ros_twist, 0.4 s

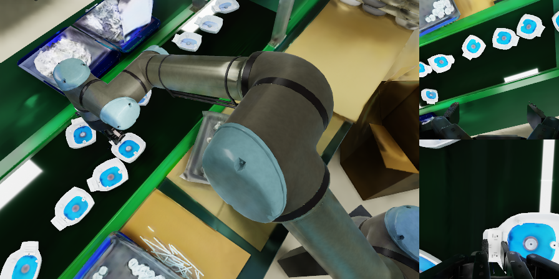R 662 29 16, 0 0 -100, -93 -36 0, 18. L 377 448 422, 46 1 -89, 1 100 2, 88. Camera 153 2 776, 39 -26 -88, -55 -83 0

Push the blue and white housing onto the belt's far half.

right_twist: {linear: {x: 0.011, y: 0.000, z: 0.051}, angular: {x: -0.01, y: 0.01, z: 0.00}}
right_gripper: {position: 0.000}
left_twist: {linear: {x: 0.000, y: 0.000, z: 0.000}, angular: {x: 0.00, y: 0.00, z: 0.00}}
left_gripper: {position: 0.088}
